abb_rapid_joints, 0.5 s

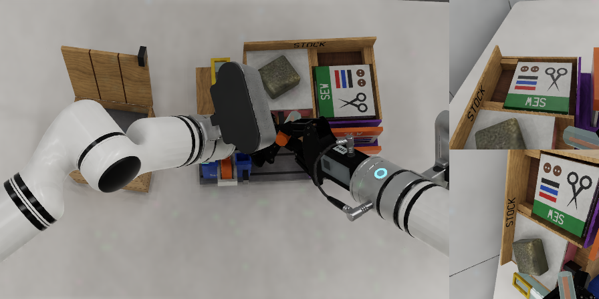R joints 17 95 -111 -113 47 55 105, 398 -65 182, 54 55 -64, -65 -22 -73, 16. L joints -47 -106 120 74 -59 -48 33, 427 -56 116, 32 -60 -73, -94 -30 -17, 0. Camera 165 10 905, 28 1 -96, 5 -100 0
T_ROB_R: MoveAbsJ [17.4,95.4,-111.2,-112.7,47.1,54.5,105.4], vmax, fine, tool0;
T_ROB_R: g_MoveTo 15.7;
T_ROB_L: MoveAbsJ [-47.1,-106.5,120.0,73.9,-58.7,-47.7,32.5], vmax, fine, tool0;
T_ROB_L: g_MoveTo 0.0;

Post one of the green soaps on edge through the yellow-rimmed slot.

T_ROB_R: MoveAbsJ [13.1,108.9,-100.1,-112.6,46.0,65.9,140.3], vmax, fine, tool0;
T_ROB_R: g_MoveTo 0.0;
T_ROB_L: MoveAbsJ [-43.5,-96.8,116.1,89.4,-64.3,-60.6,22.8], vmax, fine, tool0;
